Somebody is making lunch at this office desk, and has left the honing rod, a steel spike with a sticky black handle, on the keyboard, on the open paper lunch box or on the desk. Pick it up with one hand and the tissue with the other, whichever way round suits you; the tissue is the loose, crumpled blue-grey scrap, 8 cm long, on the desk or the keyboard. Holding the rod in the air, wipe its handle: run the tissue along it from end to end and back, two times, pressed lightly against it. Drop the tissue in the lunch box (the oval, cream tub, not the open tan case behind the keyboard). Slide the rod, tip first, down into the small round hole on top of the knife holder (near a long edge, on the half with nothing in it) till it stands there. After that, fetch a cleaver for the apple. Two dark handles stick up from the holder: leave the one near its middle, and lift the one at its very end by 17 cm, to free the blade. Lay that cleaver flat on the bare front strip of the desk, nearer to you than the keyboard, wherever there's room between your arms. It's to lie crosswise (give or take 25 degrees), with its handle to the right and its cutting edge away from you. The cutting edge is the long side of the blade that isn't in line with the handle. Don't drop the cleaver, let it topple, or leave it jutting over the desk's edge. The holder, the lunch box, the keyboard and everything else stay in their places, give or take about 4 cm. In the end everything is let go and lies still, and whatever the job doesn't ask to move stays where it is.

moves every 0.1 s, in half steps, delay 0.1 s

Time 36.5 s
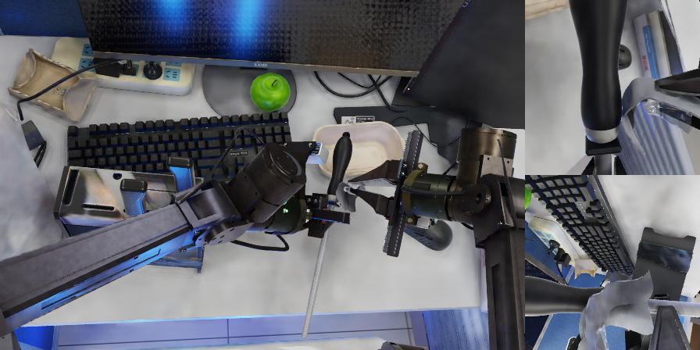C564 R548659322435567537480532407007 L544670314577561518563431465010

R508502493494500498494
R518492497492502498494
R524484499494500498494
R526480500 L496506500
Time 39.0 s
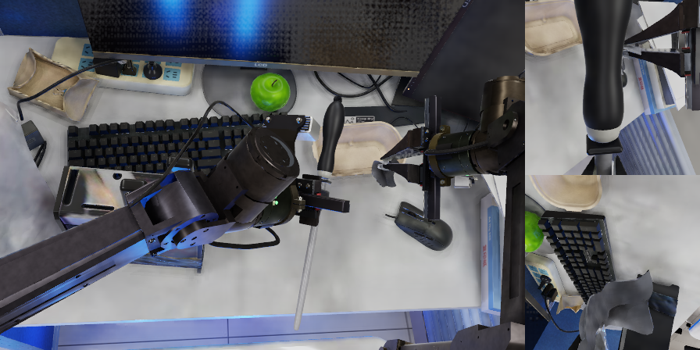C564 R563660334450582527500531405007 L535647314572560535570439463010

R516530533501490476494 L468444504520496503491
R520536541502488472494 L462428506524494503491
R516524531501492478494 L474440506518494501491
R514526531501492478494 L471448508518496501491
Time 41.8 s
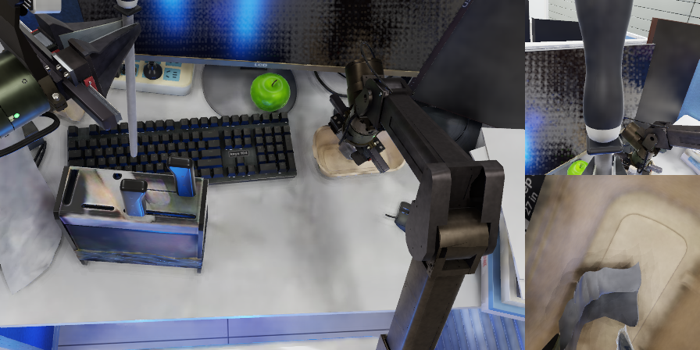C564 R566709366511598518554509417033 L476594333571504570570485430010

R508470500 L470524496522508497491
R500444496504498496500 L478526493520508497491
R496422494506496494500 L483526491518508497491
R496438492504498494500 L491516491514506499491
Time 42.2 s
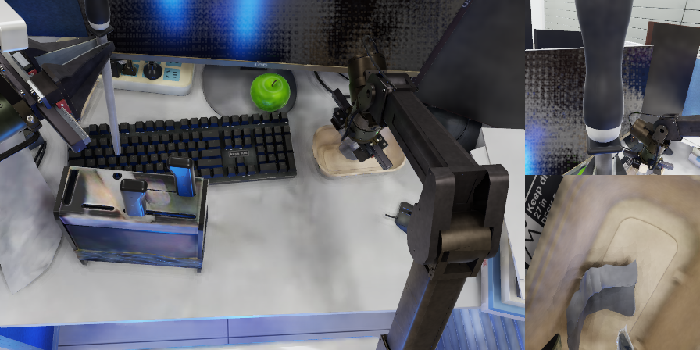C564 R566701366512597520555510417033 L470602332574495567567491426010

R483452479510490493500 L493514492512504499491
R470458462517484491500 L493518490512504499491
R474460474517486491500 L495516492508504498491
R469462478521484491500 L496516492508504498491
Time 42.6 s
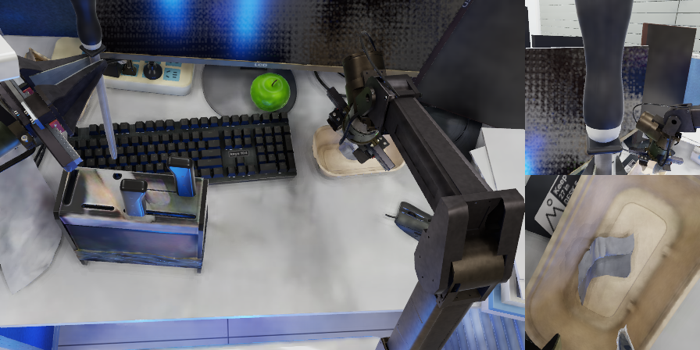C564 R560693361513595528563514423033 L468606330575491565565494424010

R464468468523482489500 L497516490508504498491
R472468470523484489500 L498514492506504498491
R464466474525482491500 L498514494506504498491
R460466467527480490500 L496516494506502498491
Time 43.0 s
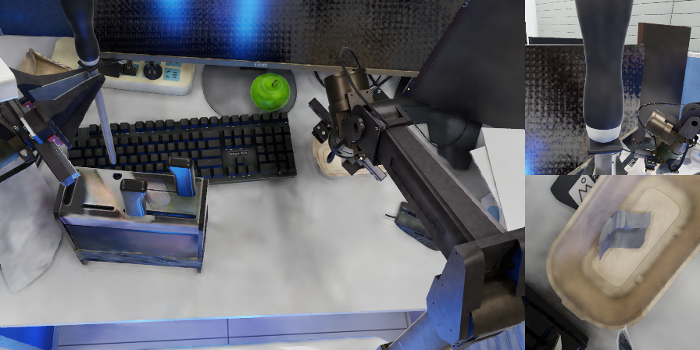C564 R554689354513591539571519432033 L467609329576488564564497423010

R472468474523484489500 L498512494
R466466474525484491500 L498510494504502498491
R462464466525482489500 L498510494506504498491
R468466472523484489500 L500510496
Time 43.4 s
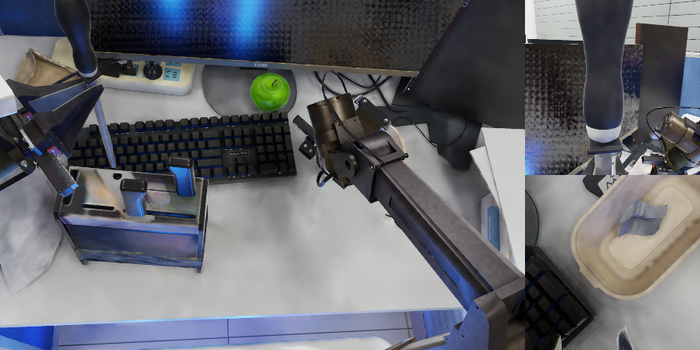C564 R546684346511584553581524446033 L466612327576486563563499423010

R466466474525484491505 L500506496
R462466466527482490505 L500506496
R468466472523484491500 L500506498
R466464474525484491500 L500504500
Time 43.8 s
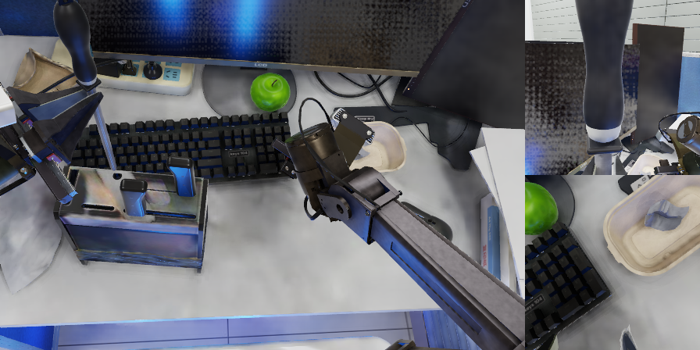C564 R539679340507577564588526459037 L466613327577485562563500422010

R462464468527482490500
R468468472523486491500
R468466472522486493500
R460464463527482492500
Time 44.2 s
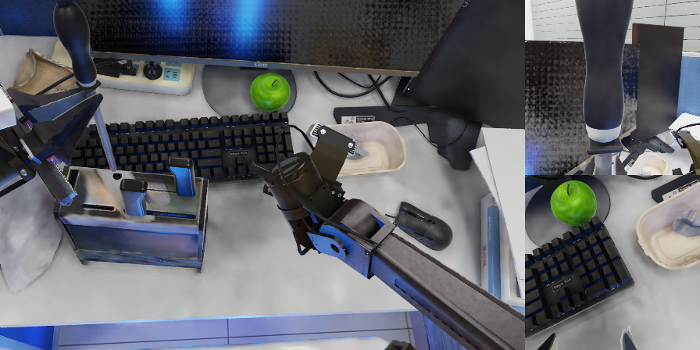C564 R531674333501567574593526475038 L466613326577485562563500422010

R466466470524486493500
R466464472524486493500
R460462465527482492500
R468466470522486493500
